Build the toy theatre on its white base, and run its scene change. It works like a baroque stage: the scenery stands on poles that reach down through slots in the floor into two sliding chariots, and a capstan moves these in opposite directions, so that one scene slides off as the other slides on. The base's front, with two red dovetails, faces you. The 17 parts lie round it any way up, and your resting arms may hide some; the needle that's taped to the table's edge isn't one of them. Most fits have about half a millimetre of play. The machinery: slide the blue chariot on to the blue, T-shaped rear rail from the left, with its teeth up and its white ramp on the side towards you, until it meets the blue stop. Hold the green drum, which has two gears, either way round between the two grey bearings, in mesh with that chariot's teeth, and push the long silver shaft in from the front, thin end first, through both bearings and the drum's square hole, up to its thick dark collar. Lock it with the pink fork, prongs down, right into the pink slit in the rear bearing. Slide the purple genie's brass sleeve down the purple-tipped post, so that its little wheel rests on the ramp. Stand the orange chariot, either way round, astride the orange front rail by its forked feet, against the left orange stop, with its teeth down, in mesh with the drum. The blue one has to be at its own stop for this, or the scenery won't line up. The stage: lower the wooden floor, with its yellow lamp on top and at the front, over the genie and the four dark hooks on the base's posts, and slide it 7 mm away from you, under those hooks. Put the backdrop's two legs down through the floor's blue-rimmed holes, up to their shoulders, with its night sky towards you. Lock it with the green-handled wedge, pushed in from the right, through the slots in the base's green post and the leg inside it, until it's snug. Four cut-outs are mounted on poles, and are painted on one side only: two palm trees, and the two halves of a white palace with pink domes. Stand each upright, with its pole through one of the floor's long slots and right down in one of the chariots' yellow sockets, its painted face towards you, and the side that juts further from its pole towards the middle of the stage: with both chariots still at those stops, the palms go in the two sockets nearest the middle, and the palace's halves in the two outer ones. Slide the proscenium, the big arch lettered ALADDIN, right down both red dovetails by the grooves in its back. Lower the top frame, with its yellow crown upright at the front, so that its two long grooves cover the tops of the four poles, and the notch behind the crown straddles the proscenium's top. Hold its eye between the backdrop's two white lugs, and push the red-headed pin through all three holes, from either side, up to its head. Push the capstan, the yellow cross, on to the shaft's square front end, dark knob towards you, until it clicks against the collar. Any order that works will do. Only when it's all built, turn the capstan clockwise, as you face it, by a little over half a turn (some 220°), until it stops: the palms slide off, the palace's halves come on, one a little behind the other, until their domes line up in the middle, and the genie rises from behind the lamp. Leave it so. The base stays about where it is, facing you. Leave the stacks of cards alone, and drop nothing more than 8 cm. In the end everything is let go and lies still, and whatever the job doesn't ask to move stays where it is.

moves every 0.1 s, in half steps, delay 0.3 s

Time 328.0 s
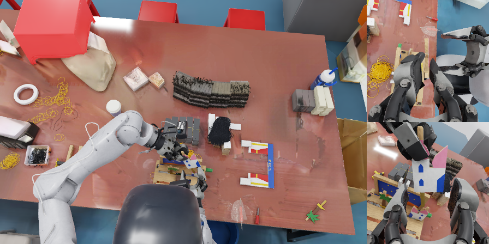C564 R509768331496509599592462507064e557782206 L504764340579557476495467406006e397737302

R501500496
hold
hold
hold
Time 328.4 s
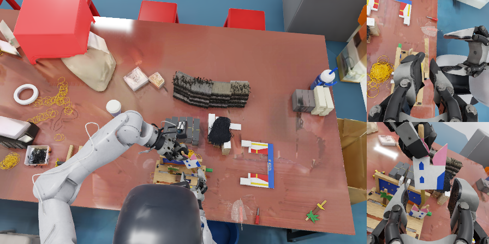C564 R509768330496510599592462507064e560781206 L504764340579557476495467406006e397737302

hold
R511496511496498502500 L492508497502502504495
R523492521493498505500 L481516492507502505495
R546486532489498509500 L468532488511504511495
R559486539485496512500 L460544485514506512495
R559482535489498509500 L462542485512506513495
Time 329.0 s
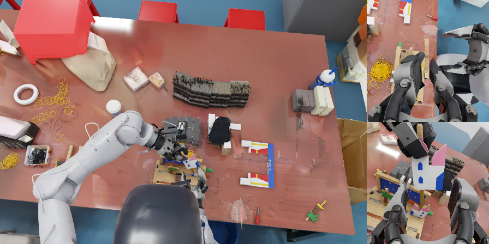C564 R509769330495511599592463509064e561781207 L504764340578557476495467406006e397737302

R564488528487498510500 L460544485512506513495
R569500523482496514500 L454550484516508514495
R575498521483498512500 L454552484514506514495
R574504513483498512500 L454552486514506514495
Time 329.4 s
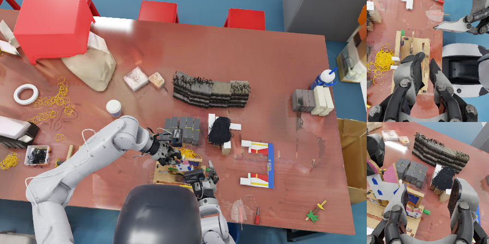C564 R518767336491520597595472515064e564782212 L497771338573565479495476403006e392737299

R575510505481496512500 L452554486514506514495
R575514501483496510500 L454552488514504514495
R573522491483498510500 L458550487512504515495
R572532481479498513500 L460550489512504513495
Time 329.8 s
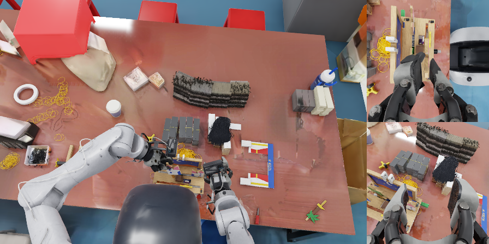C564 R531769340482534592596487523064e570781214 L486782335564576485492488401006e385738295

R570534479479498513500 L461550491510504513495
R567536473481498510500 L468542490507504509495
R562540468483496510500 L481534492505504505495
R560544464481496510500 L485532494503502506495
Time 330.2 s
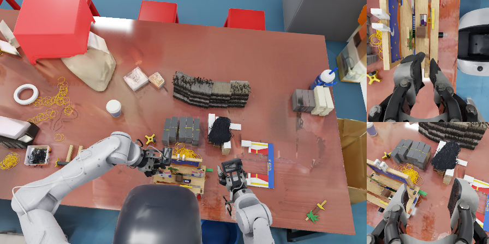C564 R544773337474544586596501528064e574778211 L478792334555583492490497401006e381739291

R543530476487500506500 L489522495
R533526478493502505500 L496512497
R525526473493498507500 L500508498
R529530472491500505500 L500508498
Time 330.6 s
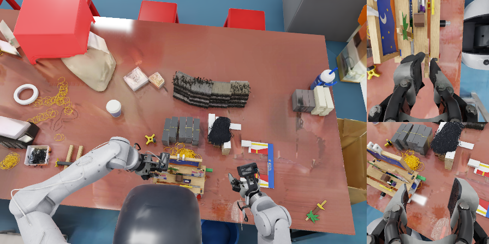C564 R554780331468552579594512531064e576775206 L474798333551586494488500401006e379740289

R525524477490500503500 L499508496
R520520479493500505500 L500508498
R516516486 L500506498
R513514488496500502500 L500504498
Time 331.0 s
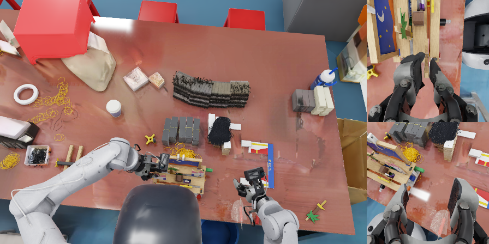C564 R559784327465554577594516531064e576773203 L473799333551586494489500401006e379741288

R509510489 L500504498
R509510489 L500504498e494486503
R509510489498500502500 Le495486505
R509512489 L494500503
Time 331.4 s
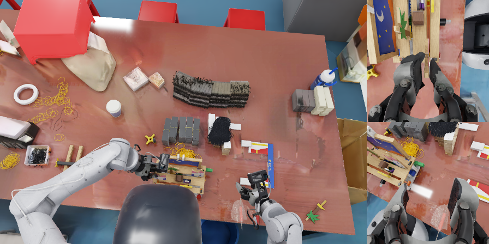C564 R561787324463555575593520531064e576772200 L473800333551586494489500401006e379741288

R509510491496500501500
R505506495
R504502499
hold
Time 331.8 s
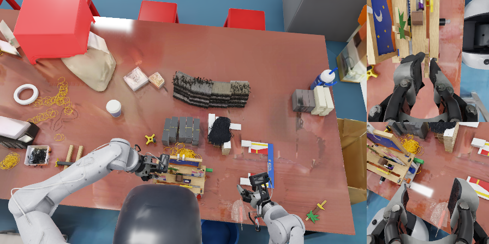C564 R562789321462556574593521531064e576772199 L473800333551586494488500401006e379739289

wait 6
L500508498
L500514498
L500516498
L500512498
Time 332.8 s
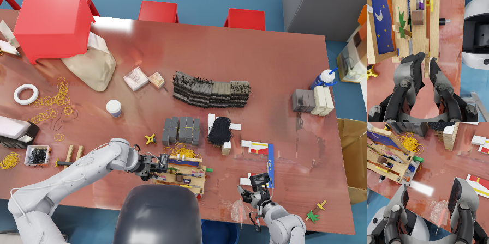C564 R563789321463557573593521531064e576771198 L473800333551586494488500401006e379739289

L502510498
L502510498
L502510498
L500512498e501494504
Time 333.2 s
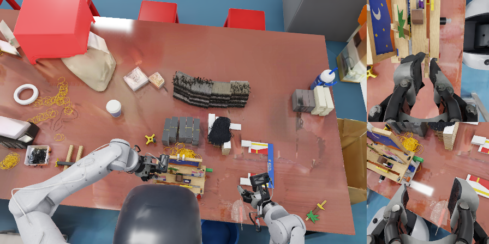C564 R563789321463557573593521531064e576771198 L473802333551586494489500401006e379740289

L500516498e501494504
L498516502
L500512502
L502506500
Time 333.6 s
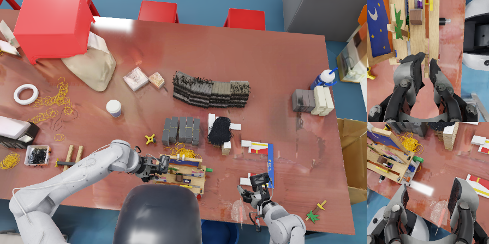C564 R563789321463557573593521531064e576771198 L474804332551586493488499401006e379740289

L502504498
hold
hold
hold
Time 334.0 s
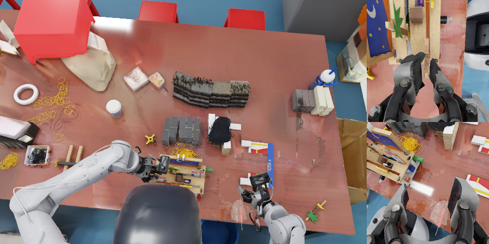C564 R563789321463557573593521531064e576771198 L473806333551586494488500401006e379740289

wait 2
L500508500
L500516500
L498518498
L498516498
L498510500
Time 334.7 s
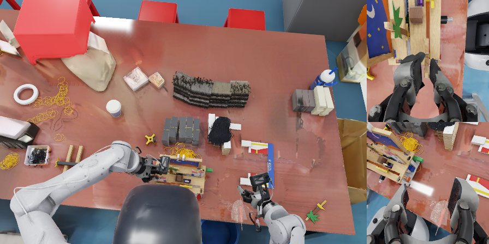C564 R563789321463557573593521531064e576771198 L474807333551586494488500401006e380740289

L498510500
L500512500
L500516498e501494506
L498510498e499490506
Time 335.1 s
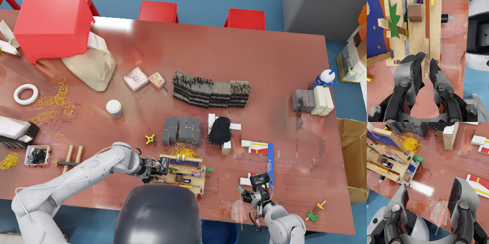C564 R563789321463557573593521531064e576771198 L473810333551586494489500401006e380741289

L496502501
hold
hold
hold
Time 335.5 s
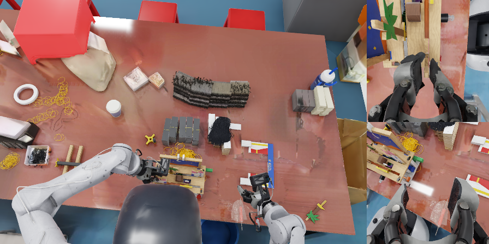C564 R563789321463557573593521531064e576771198 L474812332551586494488500401006e380741289

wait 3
R516506500498504500460 L500500502500500500514
R531510502494508501460 L500500502500500500513
R553518503488516500467 L498496500500500500510
R565522506486518498486 L496492501
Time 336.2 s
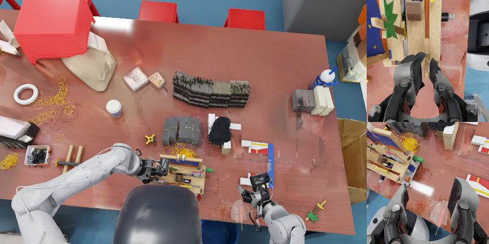C564 R563789321463557573593522530059e577771199 L473812332551586494488500401007e380740289

R565522506488518498495 L496490501
R565522504488518498500 L490480501
R567526502486518498500 L486472502
R571528501486520498500 L482468504e482472498
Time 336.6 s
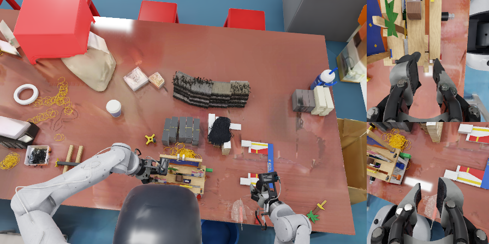C564 R574793322471563572595523518023e579771201 L472811333551586494489499401017e379740289

R547518502492512499500 L488478503e488476502
R544518500490512499500 L480476503502496498519
R556526499488516500500 L470468500501492494519
R568530497486520498500 L462462503501490492512
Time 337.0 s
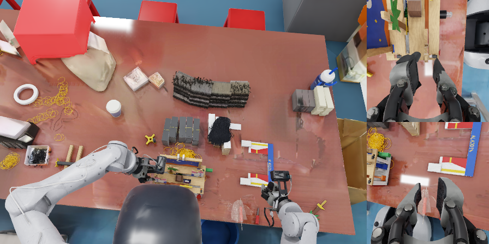C564 R586798322480570569597524505023e581771203 L470807333551586494489499401017e377737289

R546520498490514499500 L474474503501494496500
R544518498492512499500 L470480500501490492500
R556526495488516498500 L462476499502486488500
R568534493486520498500 L446476501502480488500
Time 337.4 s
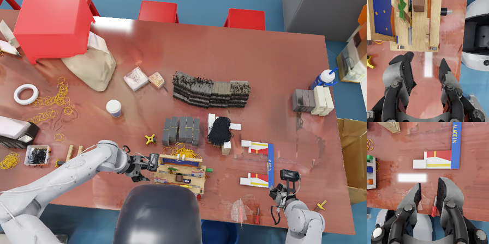C564 R598804321488576564597523491023e584771206 L464801333554584497494500400036e371732284

R542520497492512499500e523486507 L466484498501488492500
R542522495490514499500e523484505 L464488499501488492500
R555530489486518498500 L459484497500484486500
R567536488486520498500 L443486499502480486500
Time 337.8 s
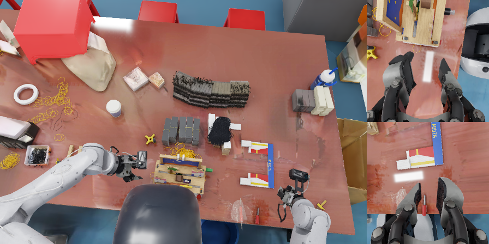C564 R609808321496581559595521478023e587770209 L456796334561579504504502400036e364728276

R542522495492512499500 L462492499501488492500
R541522493492512499500 L463494497501488494500
R553530487488518500500 L460488499502484488500
R564536484486522500500e525484521 L443492499500480486500
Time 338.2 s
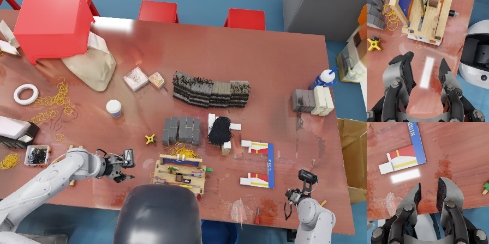C564 R618813319502585553592518466023e590768211 L449792334567574511514502401036e359724268

R539522491490512499500e522484513 L461498497499488492500
R541522489490512499500 L463502497499488494500
R553530485488518500500 L462498499503486490500
R564538482486522500500 L449500498501484490500
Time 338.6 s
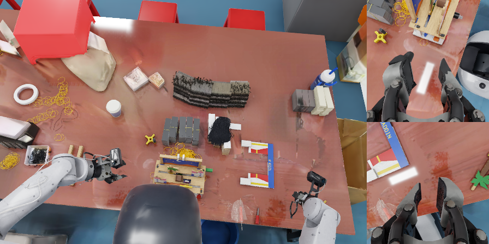C564 R629820316509589545587515453023e593766215 L440790334571567520525501403036e355718259

R537522491492512499500 L467504496499490494500
R537522487492512499500 L478506499499492496500
R548532482488518500500 L484504498499494496500
R560538478486522500500 L478504499499494496500
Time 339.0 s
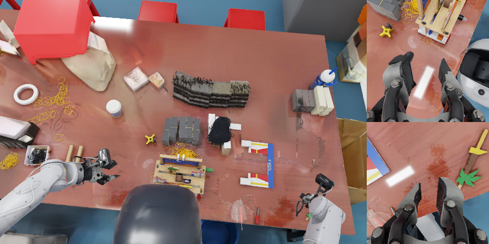C564 R639825314513592537581511443023e596765219 L434789334574562526533500406036e353714254

R537522489492514501500 L486504500
R531520490494512501500 L492506499
R533524488494512499500e511490521 L498504498
R534524486492512499500e511488521 L498504498
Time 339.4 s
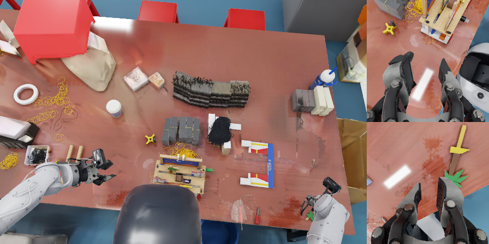C564 R648831310517595527573506432023e598764224 L429789334575559530538499407036e353713251

R529518488492510501500
R523514493496508501500
R515512494496506499500
R511510495
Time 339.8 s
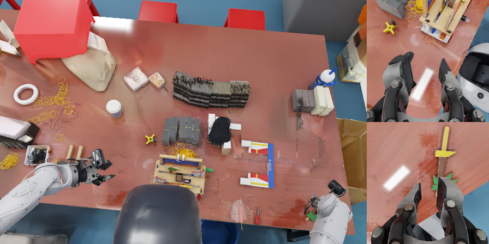C564 R654835307519596522568504427023e599763228 L429789334575559530538499408036e353712251

R510510497498504500500
R510510497
R510508497498504500500
R509510495496504501500
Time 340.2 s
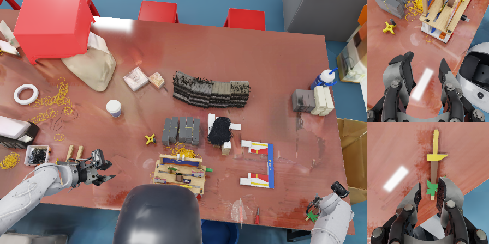C564 R658838306520596518564501423023e600762231 L429789334574560530538499408036e353712251

R508508497
R504504498
hold
hold
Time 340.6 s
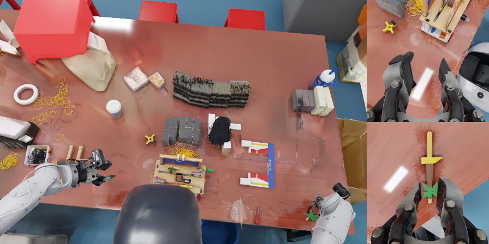C564 R660840305520597516562501421023e600762233 L429790334574560530538499408036e353712251

hold
R502508502
R504516503
R503528506
R501538508
R501542508
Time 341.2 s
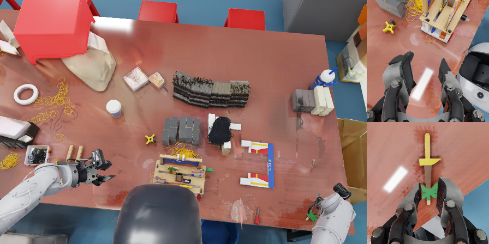C564 R661840305520597516562500421023e600762235 L429790334574560530538499408036e353712251

R501540508
R499530508
R497520506
R499512504
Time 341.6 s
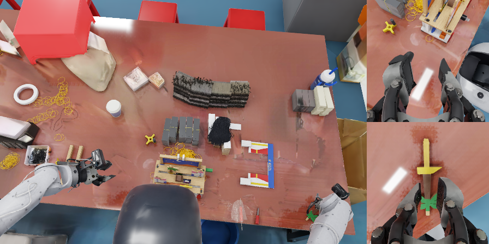C564 R662847306520597516562500421023e599763239 L429790334574560530538499408036e353712251

R498510502
R496508501498500502477
R494508499498500502477
R494506501498500500487
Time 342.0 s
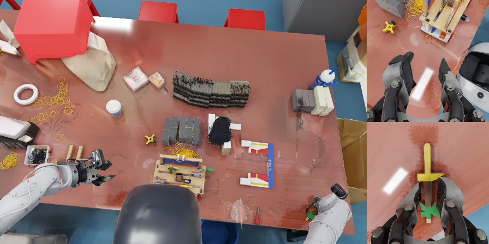C564 R663850307520597516561500421023e598763243 L429790334574560530538499408036e353712251

R494504501500500500488
R494504501500500500488
R494504499500500502488
R494492501
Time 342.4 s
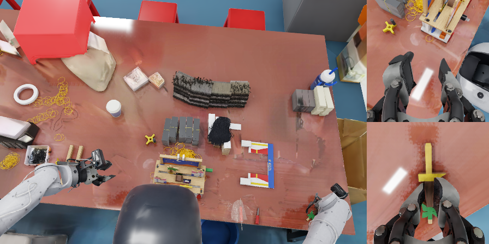C564 R663850307520597515561500421012e598763244 L429790334574560530538499408036e353712251

R494480501
R500460500
R502446500
R504464501
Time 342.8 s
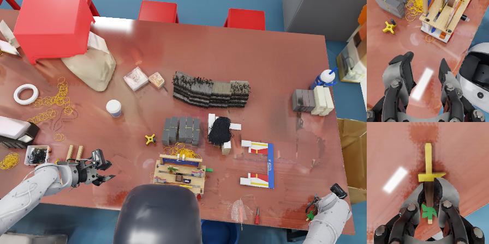C564 R662850307519597515561500421012e598763243 L429790334574560530538499408036e353712251

R502488502
hold
hold
hold
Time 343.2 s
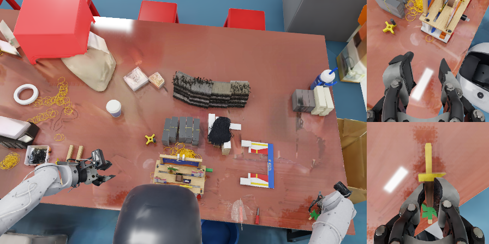C564 R663842307519597516561500421012e600761239 L429790334574560530538499408036e353712251

hold
R497500504e500500500
R490500513504500501490e498502498
R481500527510498503490e498504496
R471502540515496504490e495506493
R460502549519494506490e493508493
R449500559523494507490e493510489
